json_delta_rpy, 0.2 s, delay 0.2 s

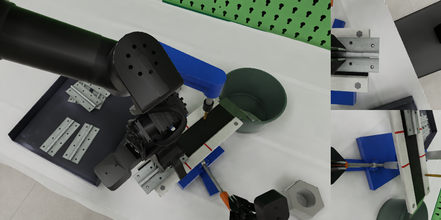R 409 -181 120, 49 59 -64, 77 -64 0, 0. L 398 5 181, -1 -3 -100, 38 93 -3, 7. Camera 216 -96 772, 46 23 -86, 45 -89 0

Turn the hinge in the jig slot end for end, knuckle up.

{"left": {"position": {"x": 0.0, "y": 0.2, "z": -0.4}, "rotation": {"roll": 0.0, "pitch": 0.2, "yaw": 0.0}, "grip": 0.00}}
